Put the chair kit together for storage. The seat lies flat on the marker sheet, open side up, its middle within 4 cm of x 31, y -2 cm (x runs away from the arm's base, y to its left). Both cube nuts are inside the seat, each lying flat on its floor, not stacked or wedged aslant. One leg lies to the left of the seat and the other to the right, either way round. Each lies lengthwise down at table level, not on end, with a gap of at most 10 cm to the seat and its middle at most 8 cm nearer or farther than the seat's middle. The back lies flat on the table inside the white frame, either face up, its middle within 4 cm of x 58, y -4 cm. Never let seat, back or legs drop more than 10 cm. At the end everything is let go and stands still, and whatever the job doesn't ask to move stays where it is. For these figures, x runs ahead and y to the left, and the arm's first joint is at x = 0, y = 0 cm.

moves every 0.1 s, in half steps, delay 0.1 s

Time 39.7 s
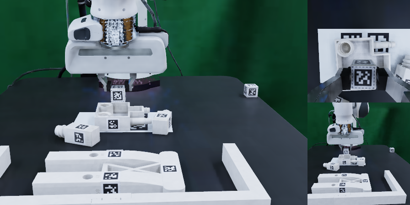C517 R481551438500597524600499502029e482402484

R500502494
R500502494
R501502496
hold
hold
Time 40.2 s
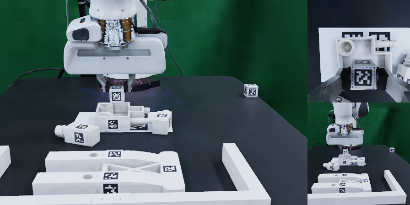C517 R481551437500597524600500502029e482402483

hold
hold
hold
hold
R504508501500496500490
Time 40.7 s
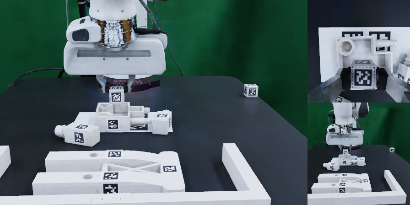C517 R481551437500597524600500502029e482402483

R507518501500488500490
R506532500500490500490
R507544498500492500490
R508544488500494500490
R508538478
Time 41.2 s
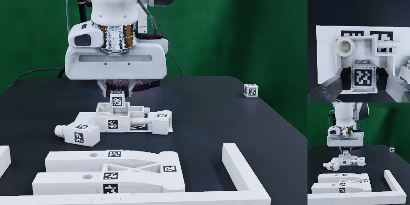C517 R481554437499597524600500504029e483404480

R508530465
R509522458
R510516464
R509514474
R509510486
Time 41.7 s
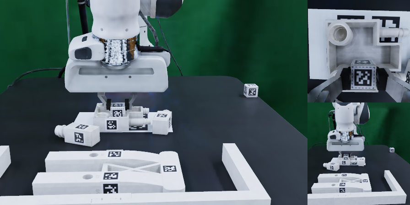C517 R482559432498597524600501505029e484408472

R507506495
R506504500
R507502501
R507500501
R504500501
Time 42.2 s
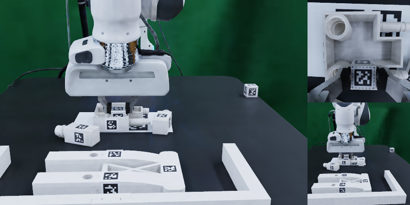C517 R482560430498597524600501506029e484409471

hold
hold
hold
R502500501501500498514
R502500501501500498510
R502500501500500500507
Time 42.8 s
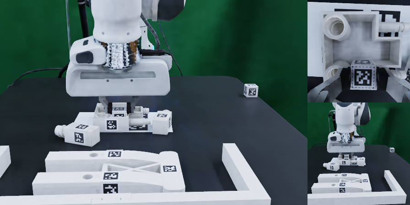C517 R482560430498597524600500506034e484409471

hold
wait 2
R502474501
R502446501
R519424508500500500518
R537404515499502502518
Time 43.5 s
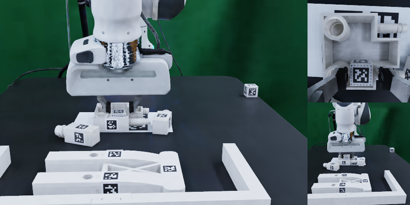C517 R483559431499597525600500507042e484408472

R576408543497504500509
R611422573496508502500
R635440604496510502500
R642452620496510502500
R637460623496510502500
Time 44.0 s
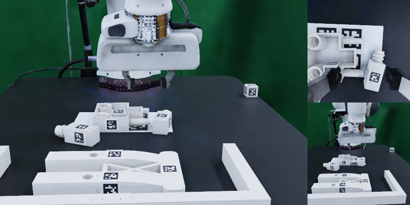C517 R500548437500597526600499505055e487401486

R631464618495512503500
R626472614495512503500
R626480609493512502500
R624490607493512502500
R624498602492512504500
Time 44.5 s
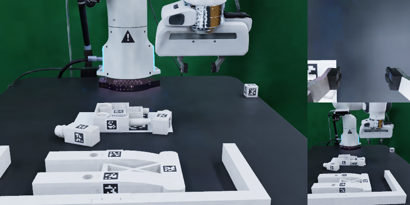C517 R529545459501596528600499501055e494398497

R623506599492512504500
R625516597492512504500
R625530590494512500500
R626542583496512499500
R606546563498512499500
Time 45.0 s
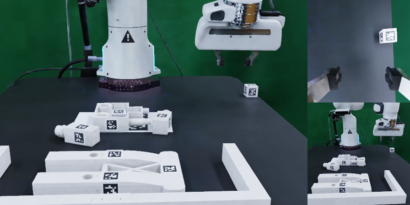C517 R553546479500597525600500497055e502399501

R585546545498512499500
R553534521500510500500
R529520503497508500500
R514508493497506500500
R508500488494504500500
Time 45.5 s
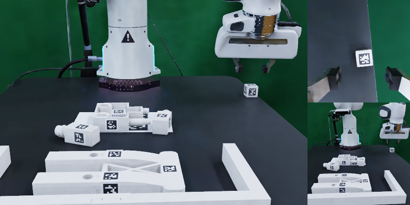C517 R565552488501596527600500494055e512404494

R503498487493504499500
R502498488493504499500
R501498490494502500500
R500498494
hold
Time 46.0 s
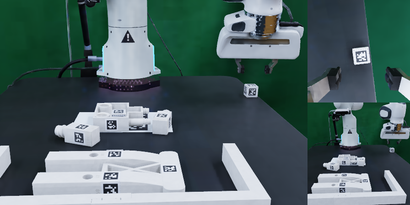C517 R566552487502597525600500492055e512404494

hold
hold
hold
hold
hold
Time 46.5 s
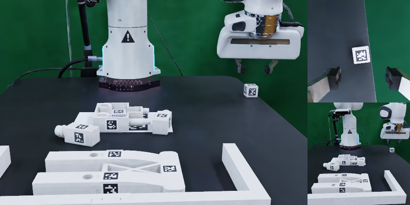C517 R566552486502597524600500492055e513404494

hold
R500498500500492500500
R504498501500482500500
R508514506500478500500
R509530511500478500500
R508554515503484500500
R509576518503490500500
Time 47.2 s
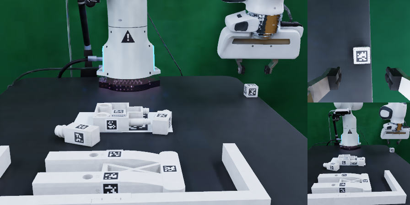C517 R566553487499597522600500502055e514405493

R503578518506496500500
R500572516506498500500
R501552508
R503532503
R507518498
